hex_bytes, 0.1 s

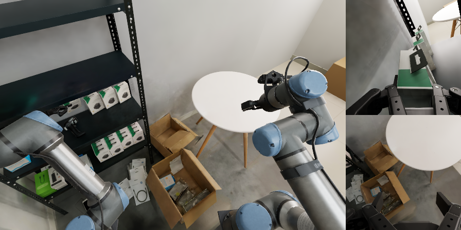R 347 552 515, -2 86 52, 100 0 5, 88. L -701 811 820, 58 27 77, 63 46 -63, 43. Camera 1759, -1 75 66, 100 1 0

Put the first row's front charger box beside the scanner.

8008008008008008000007C27E98217D77FF787F7A
